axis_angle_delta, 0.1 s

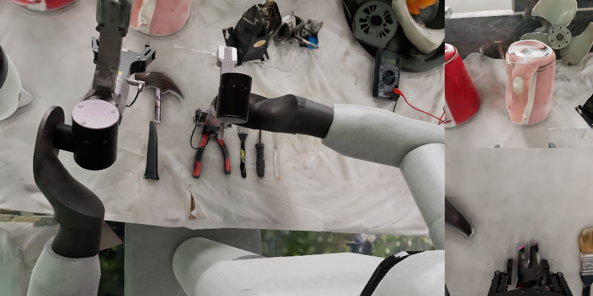R 369 21 16, 9 -2 -100, -15 -99 1, 42. L 466 213 222, 81 -15 -56, -17 -99 1, 71. Camera 148 195 871, 18 -23 -96, -5 -97 22

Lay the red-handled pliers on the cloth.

right position: 0.1 0.1 1.2; rotation: -0.21 -0.98 -0.08 1.9; gripper: 4.3
